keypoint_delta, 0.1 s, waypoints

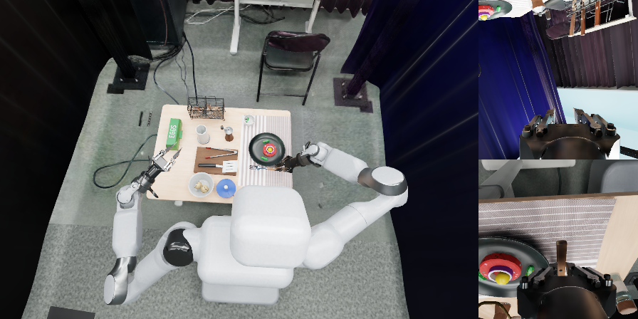R 211 1302 436, -59 81 1, -8 -4 -100, 15. L -262 1005 438, 68 -19 71, -73 -21 65, 32. Camera 1351, 1 94 35, 100 -1 0

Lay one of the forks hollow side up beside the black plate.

R506524500499499483502500513 L500500500497499502504501497
